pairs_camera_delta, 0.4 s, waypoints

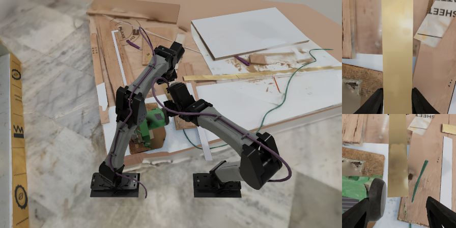R 16 -47 851, -25 -18 95, 94 -30 19, 63. L -41 -169 943, -16 18 97, 94 -28 21, 30. Camera 903, 2 -49 -87

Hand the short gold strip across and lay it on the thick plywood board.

R: position x=-13 y=-15 z=+43 rotation rx=+0.0 ry=-0.1 rz=-0.1 grip=+1 | L: position x=+0 y=+0 z=+0 grip=-7
